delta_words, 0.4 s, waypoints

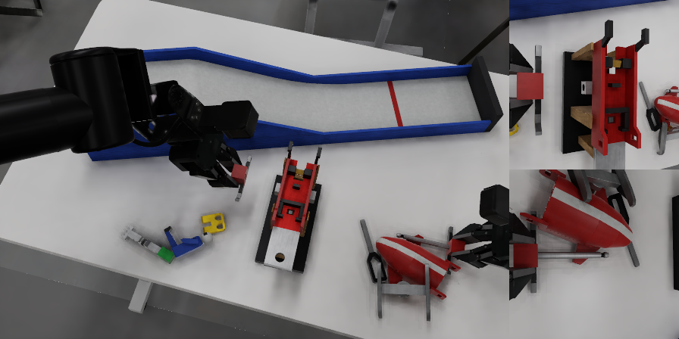R 351 822 262, -48 87 12, 25 0 97, 24. L -40 760 369, 48 87 -12, -23 0 -97, 24. Camera 853, 0 90 44, 100 0 0

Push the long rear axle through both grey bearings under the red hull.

R right 34 up 38 near 12 tipaway 0 close 24 L right 0 tipaway 0 close 24
